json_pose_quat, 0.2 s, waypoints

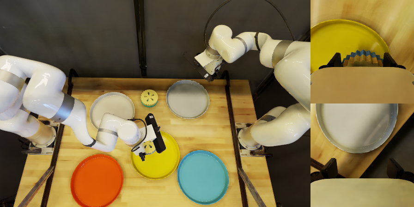R 301 -296 171, 0 1 -100, 82 58 0, 88. L -62 32 75, 3 -10 -99, 94 35 -1, 79. Camera -291 -29 1057, 43 -1 -90, 1 -100 1
{"right": {"position": [0.301, -0.296, 0.171], "rotation": [0.002, -0.460, -0.888, -0.003], "gripper": 0.088}, "left": {"position": [-0.062, 0.032, 0.075], "rotation": [0.041, 0.570, 0.820, -0.033], "gripper": 0.079}}

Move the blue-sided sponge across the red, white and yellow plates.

{"right": {"rotation": [0.002, -0.461, -0.888, -0.003], "gripper": 0.089}, "left": {"position": [-0.091, 0.000, 0.045], "rotation": [0.041, 0.573, 0.818, -0.032], "gripper": 0.070}}
